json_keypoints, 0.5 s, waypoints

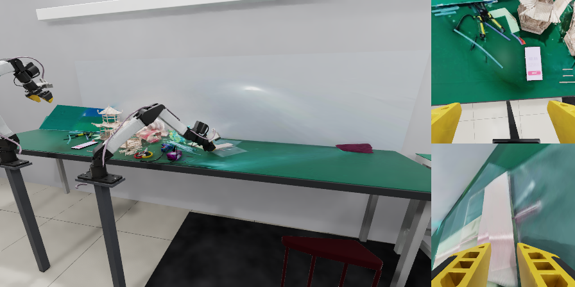R 548 -683 38, 81 -34 -47, -57 -60 -55, 28. L 276 360 323, 51 3 -86, 0 -100 -3, 94. Camera -635 -1057 429, 92 28 -29, 29 -96 0
{"right": {"points": [450.4, -642.5, 95.1, 561.8, -668.8, 51.7, 534.5, -697.6, 25.3]}, "left": {"points": [214.1, 357.2, 425.8, 275.8, 303.3, 321.2, 275.4, 417.3, 324.4]}}

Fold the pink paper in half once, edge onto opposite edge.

{"right": {"points": [438.7, -599.5, 153.7, 531.4, -645.8, 88.6, 498.4, -680.8, 84.4]}, "left": {"points": [214.1, 357.2, 425.9, 275.8, 303.4, 321.3, 275.4, 417.3, 324.6]}}
